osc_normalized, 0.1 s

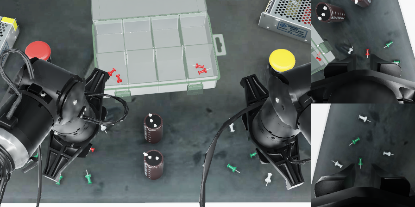R 375 -159 42, 16 6 -99, 92 34 17, 25. L 389 96 47, 21 -9 -97, -88 42 -23, 26. Camera 0 1 853, 48 -1 -88, -1 -100 0

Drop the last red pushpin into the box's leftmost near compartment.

[0.000, 0.000, 0.000, 0.000, 0.000, 0.000, 0.40, 0.002, -0.002, -0.002, 0.000, 0.000, 0.000, 0.39]
